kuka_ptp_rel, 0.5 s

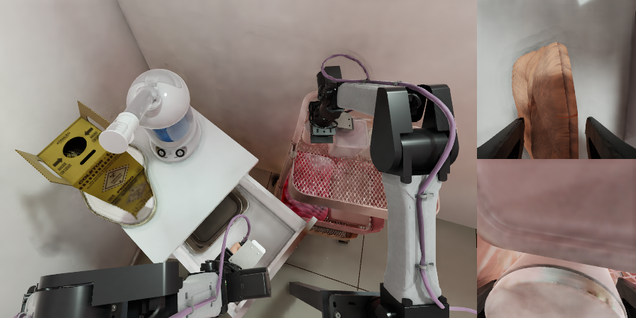R joints 5 152 105 -33 1 94, 509 -268 100, 19 -1 -98, -98 -2 -19, 84. L joints -82 131 50 2 -14 -39, 86 -18 81, 26 -15 -96, -65 -76 -6, 45. Camera 83 -38 812, 40 3 -92, 3 -100 -2

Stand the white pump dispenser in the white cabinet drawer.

R: PTP_REL {A1 0.01, A2 0.17, A3 0.41, A4 -0.15, A5 0.03, A6 0.20}
R: GRIP(69.9)
L: PTP_REL {A1 0.08, A2 0.08, A3 0.30, A4 -0.38, A5 0.00, A6 -0.03}
L: GRIP(45.3)
